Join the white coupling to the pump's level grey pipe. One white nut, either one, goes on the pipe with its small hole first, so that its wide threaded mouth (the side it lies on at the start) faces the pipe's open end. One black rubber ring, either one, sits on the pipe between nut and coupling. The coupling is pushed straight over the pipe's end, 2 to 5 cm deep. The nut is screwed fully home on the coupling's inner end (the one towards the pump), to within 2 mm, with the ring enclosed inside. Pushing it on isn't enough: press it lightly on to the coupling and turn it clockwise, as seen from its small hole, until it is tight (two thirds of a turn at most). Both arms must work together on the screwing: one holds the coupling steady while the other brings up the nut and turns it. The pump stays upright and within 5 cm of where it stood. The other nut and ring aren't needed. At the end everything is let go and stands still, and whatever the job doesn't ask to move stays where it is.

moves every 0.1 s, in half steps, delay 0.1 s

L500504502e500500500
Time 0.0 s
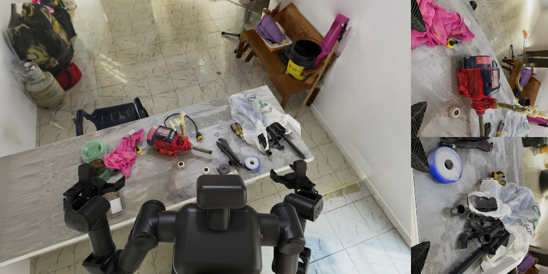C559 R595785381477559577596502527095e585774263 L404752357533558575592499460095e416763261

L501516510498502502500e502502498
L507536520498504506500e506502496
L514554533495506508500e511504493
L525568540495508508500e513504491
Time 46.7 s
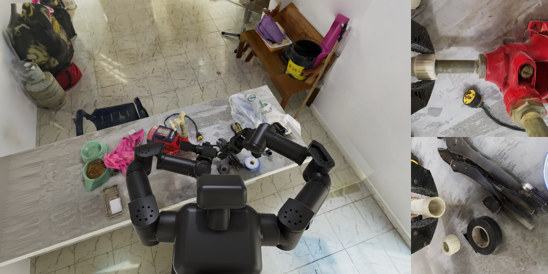C559 R516793399441581503472483405031e612721345 L501795406497585552524450583037e435731354

L504502498533498486490
L502502498529498488490
L502502500529498488490
L500500500531498488490
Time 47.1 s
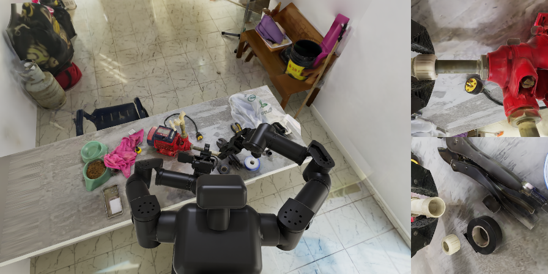C559 R516793399441581503472483405031e612721345 L502794407505568574519427566037e432749342

L498500500531498488490
L498500500531498488490e487568419
L498500500531498488490e488568409
L496502498516498493490
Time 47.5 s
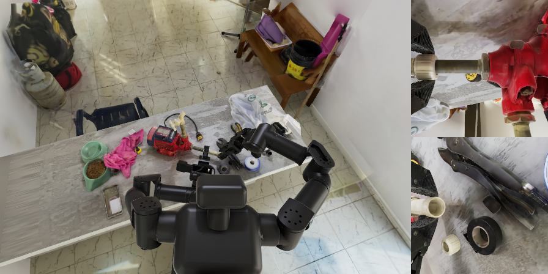C559 R516794399441581503472483405031e612721345 L502794407509547588512412546037e430760331

L496504498
hold
hold
L498500500498498500529
L498500500498498500529
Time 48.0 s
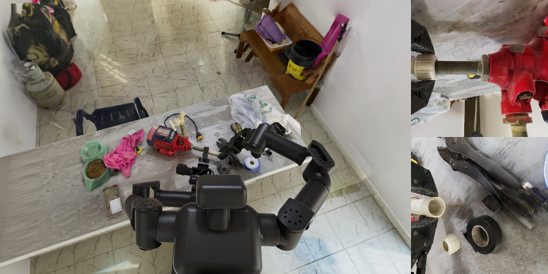C559 R516794399441581503473483405031e612721345 L502794407509546588512411545038e429763326

L500500502500500498525
L498498502502500498511
hold
hold
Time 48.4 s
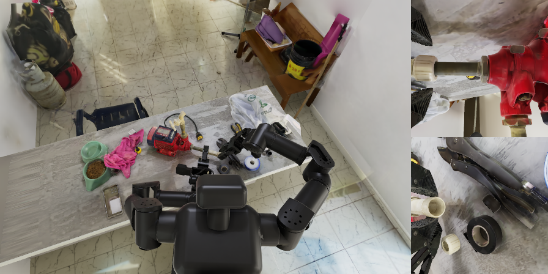C559 R516794399441581503473483405031e612721345 L502794407509546588511411545064e429763326

hold
hold
L500500500484500505500
L500504498467502510500
L504488506469504510500e502482526
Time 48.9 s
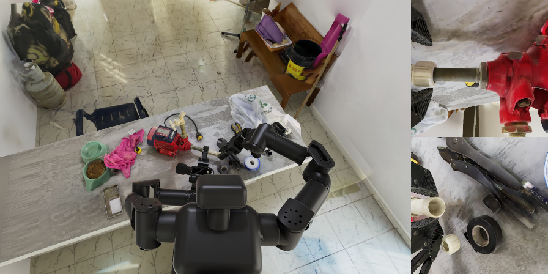C559 R516794399441581503473483405031e612721345 L501796406507558581514419557064e429761329

L504490502469504510500e503492512
L498494502467502508500
L500494504467502510500
L499488508469502510500
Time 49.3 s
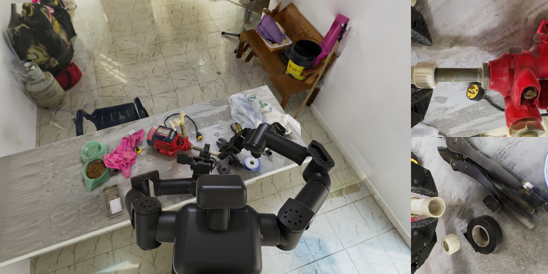C559 R516794399441581503473483405031e612721345 L501797404504578563521438576064e431754337

L501488508467502510500
L497482510471504512500
L499482512471504512500
L498492506467504512500
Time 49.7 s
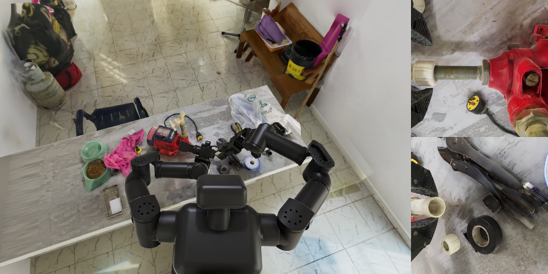C559 R516794399441581503473483405031e612721345 L501797404500591542525459588064e433740349

L499490508469504510500
L497490508469502510500
L499488510467500510500e532434532
L499488510469500512500
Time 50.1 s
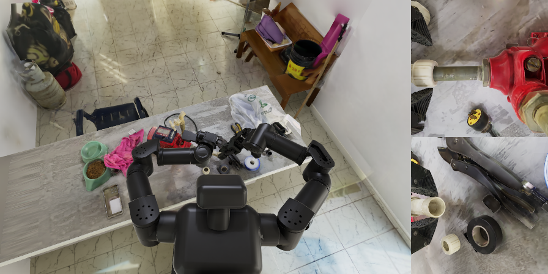C559 R516794399441581503473483405031e612721345 L501797402493599512529490595064e438727356

L495492510469502512500
L494496504467502512493
L491496507469500514493
L493496512483500511495
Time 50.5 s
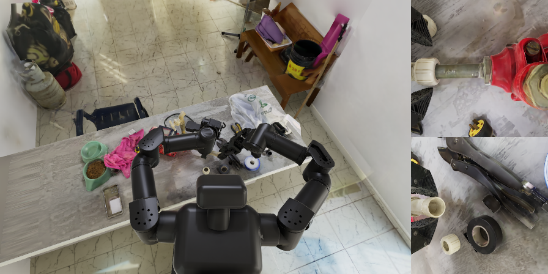C559 R516794399441581503473483405031e612721345 L502796401487599490530514594061e445718360

L491496513498500506500
L494500502
L496502500
L496502500
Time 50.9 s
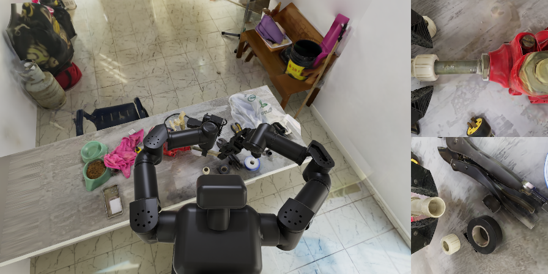C559 R516794399441581503473483405031e612721345 L501796403485598487530517594058e449714361

L496502500
hold
hold
hold
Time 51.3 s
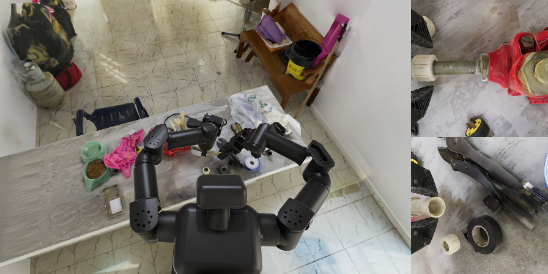C559 R516794399441581503473483405031e612721345 L501796403484598487530517594058e449714361

L502500500500500500487
L502500500500500500487
L502500500500500500460
L500500502500500500460
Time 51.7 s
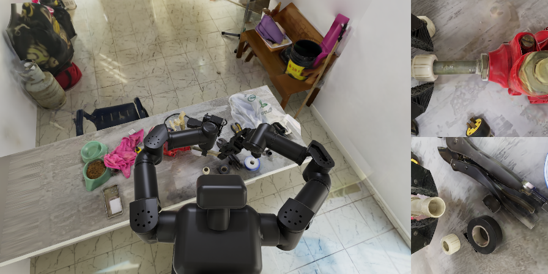C559 R516794399441581503473483405031e612721345 L501796403484598487530517594044e449714361

L500500500500500500462
L500500500500500500464
L500500500500500500464
L500500500500500500464
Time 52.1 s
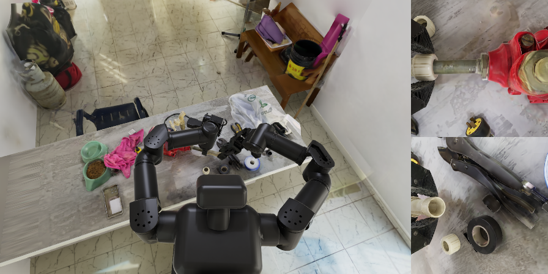C559 R516794399441581503473483405031e612721345 L501796403484598487530517594038e448714361

L504500500512500497490
L506500502527500492490
L504500498518502493490
L504500496519502491490e469530490
L506498502529500490490e461538485
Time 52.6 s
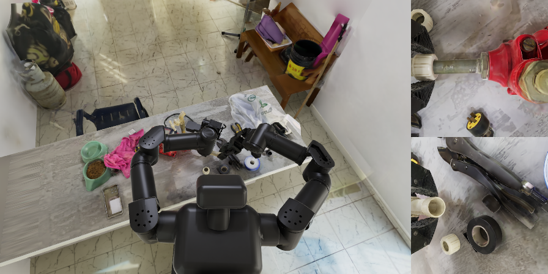C559 R516793399441581503472483405031e612721345 L501796404487599504531500595038e443716360

L508500499531500486490
L506500498531500488490
L504500498529500488490
L504500498531502488490
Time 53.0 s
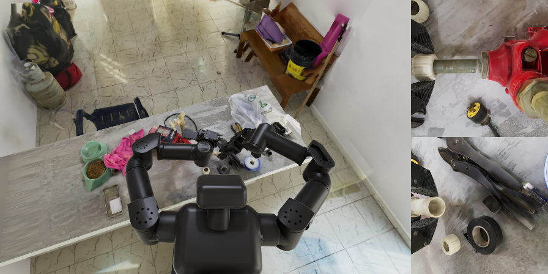C559 R516793399441581503472483405031e612721345 L502796405495596527529476593038e436723357

L504500498533502490490
L504500498531502490490
L504500498531502490490
L504500498531500488490
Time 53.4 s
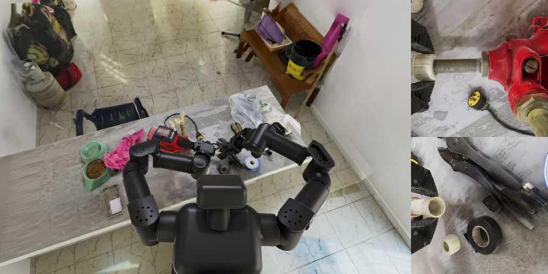C559 R516794399441581503472483405031e612721345 L502795406502587549527452584038e431729353

L504500498531500488490
L504500496531502490490
L502502496533500490490
L502502498533500488490
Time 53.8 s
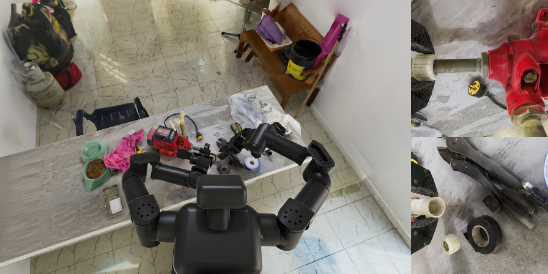C559 R516794399441581503473483405031e612721345 L502795406508572569523432569038e428741347

L504502498531500488490
L502500498529500488490
L502500498531500488490e485570425
L502500496531500490490e486574411
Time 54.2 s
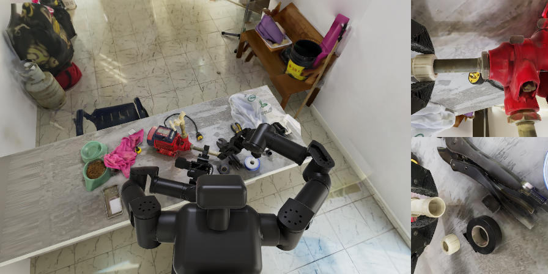C559 R516794399441581503472483405031e612721345 L502794407514553584518415550038e426752337

L500500500500500500490
L500500500500500500490
R500498506 L502492506510500499490
R500500500
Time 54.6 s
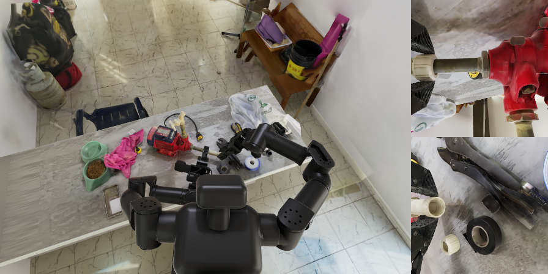C559 R516794399441581503472483405031e612721345 L502794407514548587517413546038e425758330

hold
hold
R500500500498500500520 L502498500500500498528
R500500500498500500520 L502498500500500498528
R500500502500500500517 L500498500500500500524
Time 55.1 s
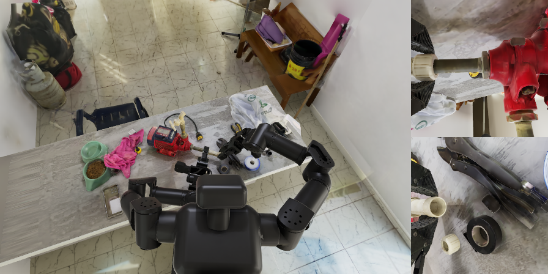C559 R516794399441581502473483405043e612721345 L503794407515547587516412545054e425759329

R502500500500500498507 L498498502500500500510
hold
L498498502
hold
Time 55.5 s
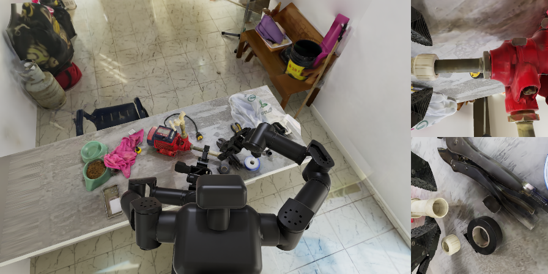C559 R516793399441581503472483405049e612720345 L503794407515547587516412545064e425759329

hold
R514482499 L495484482
R528462498 L493472459
R538450504 L496472446e493510482
R538448504 L496476446e491524461
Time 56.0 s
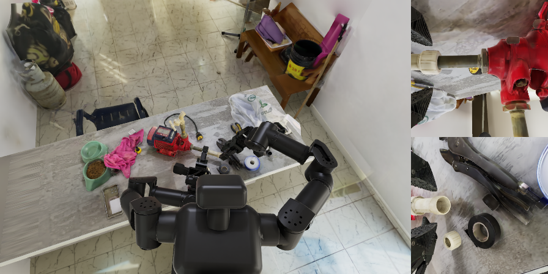C559 R519789398442581501473482405049e614718344 L502788402515546587516412544064e424758329

R538450504 L490482445
R536450504 L489476447
R522468503 L494488470e492520463
R508486505 L499502490e496514472
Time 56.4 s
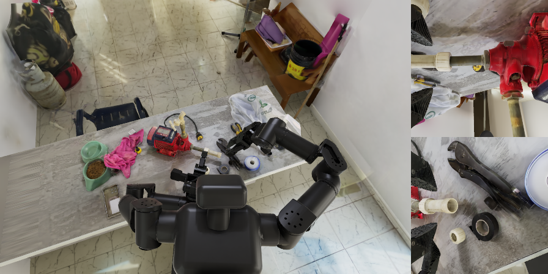C559 R526779399442581502473483405049e619713342 L500782392515546587517412544064e422762323

L498506496
hold
hold
hold
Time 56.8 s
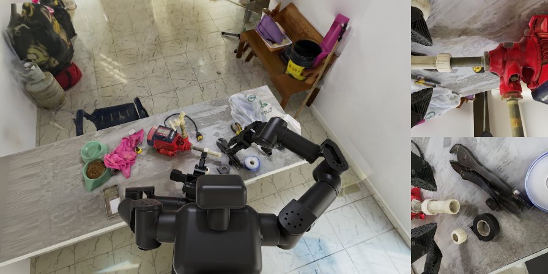C559 R526779399442581502473483405049e619713341 L500783391515547587516412545064e422763321

hold
hold
hold
hold
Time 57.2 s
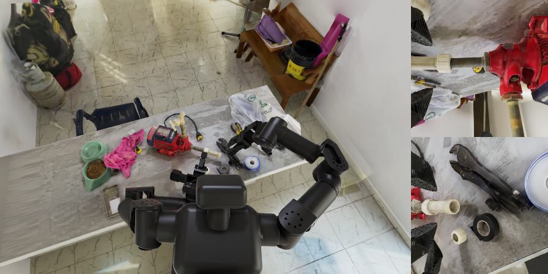C559 R526779399442581502473483405049e619713341 L500783391515547587516412545064e422763320

hold
hold
hold
hold
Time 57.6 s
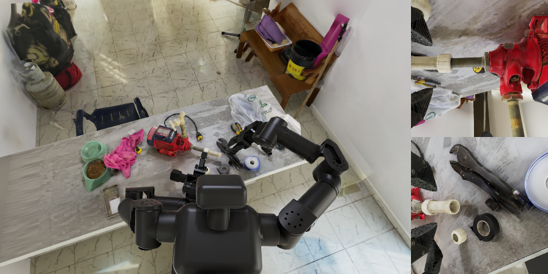C559 R526779399442581502473483405049e619713341 L500783391515547587516412545064e422763320

hold
hold
hold
hold
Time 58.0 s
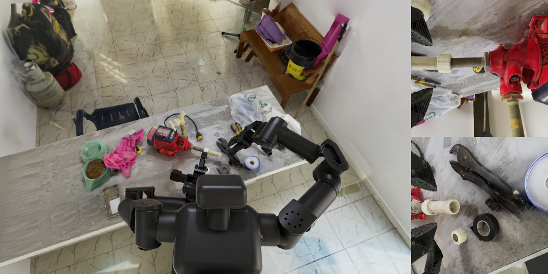C559 R526779399442581502473483405049e619713341 L500783391515547587516412545064e422763320

done
